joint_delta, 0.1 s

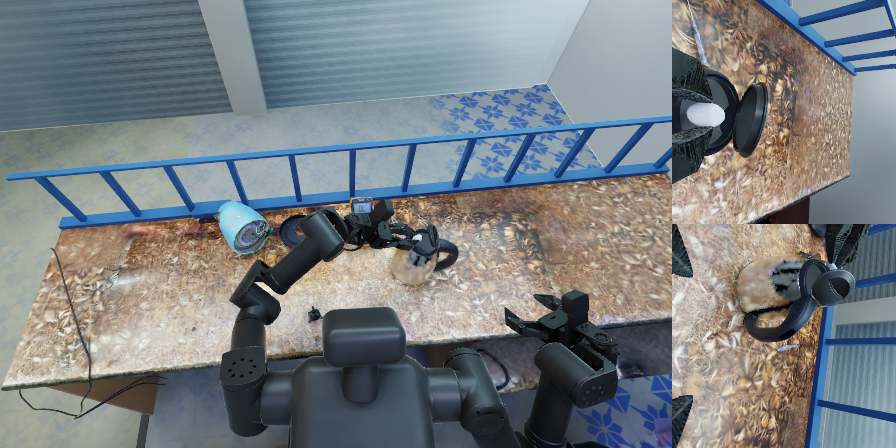R joints 23 -24 -71 -151 6 75 97, 264 -449 247, 76 31 -58, 36 -93 -2, 95. L joints -59 12 -48 -99 38 60 -30, 483 -204 230, 14 -86 -48, -99 -17 0, 22. Camera -121 29 1226, 56 1 -83, -2 -100 -3

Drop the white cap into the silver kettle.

L488495482520515482515478
